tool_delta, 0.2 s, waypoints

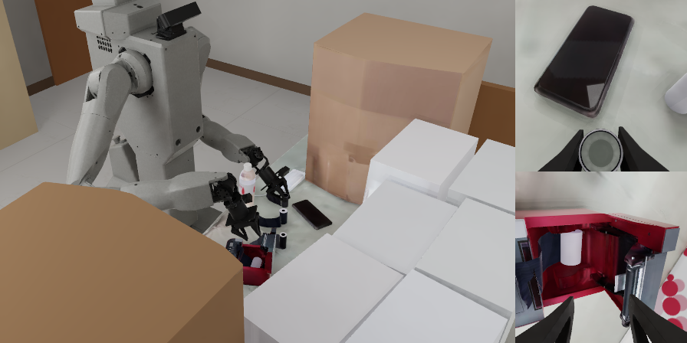R -17 1143 1298, 40 91 -5, 91 -40 -12, 44. L 114 1274 1671, 62 62 -48, -61 0 -79, 28. Camera 1315, 0 56 83, 100 0 0

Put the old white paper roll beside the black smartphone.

R500475552516499501499 L553498470495493486495
